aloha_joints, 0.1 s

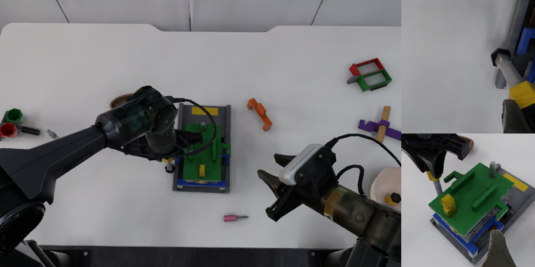R joints 56 41 -24 -31 25 36, 176 -139 257, 59 57 -58, 66 -75 -6, 40. L joints -44 103 -70 0 62 -52, 241 76 151, -2 0 -100, 15 -99 -1, 25. Camera -1 1 858, 38 0 -92, -1 -100 0
[-0.766, 1.793, -1.229, -0.005, 1.079, -0.911, 0.25, 0.970, 0.714, -0.415, -0.534, 0.443, 0.626, 0.41]

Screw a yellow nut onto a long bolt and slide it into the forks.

[-0.797, 1.790, -1.212, 0.009, 1.064, -1.015, 0.00, 0.970, 0.714, -0.415, -0.534, 0.443, 0.626, 0.41]
